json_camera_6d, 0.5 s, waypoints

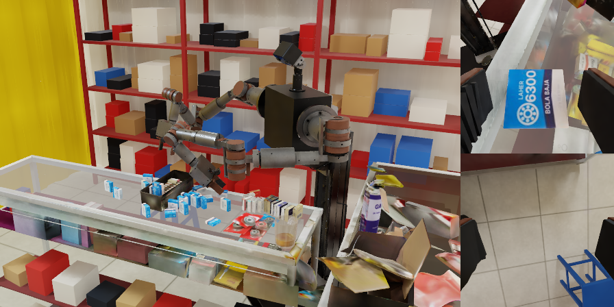R -331 -18 2343, -23 94 23, -84 -31 44, 72. L -39 140 1845, 71 68 17, -9 33 -94, 54. Camera 801, 0 -94 -34
{"right": {"position": [-0.331, -0.018, 2.343], "rotation": [-0.486, 0.098, -0.869, -0.844, -0.313, 0.436], "gripper": 0.072}, "left": {"position": [-0.039, 0.140, 1.845], "rotation": [0.700, -0.648, -0.301, -0.093, 0.335, -0.938], "gripper": 0.054}}

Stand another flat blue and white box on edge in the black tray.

{"right": {"position": [-0.332, -0.019, 2.341], "rotation": [-0.486, 0.099, -0.869, -0.844, -0.312, 0.436], "gripper": 0.072}, "left": {"position": [-0.039, 0.148, 1.848], "rotation": [0.709, -0.641, -0.293, -0.093, 0.327, -0.941], "gripper": 0.053}}
